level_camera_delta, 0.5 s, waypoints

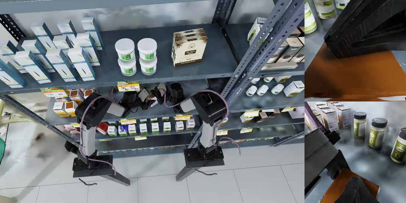R -19 838 563, -83 26 49, 50 -2 86, 0. L -27 896 556, 76 39 52, 56 0 -83, 56. Camera 974, -2 86 51, 100 2 0

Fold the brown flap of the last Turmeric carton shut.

R501522498496500498501 L498501500501499499494
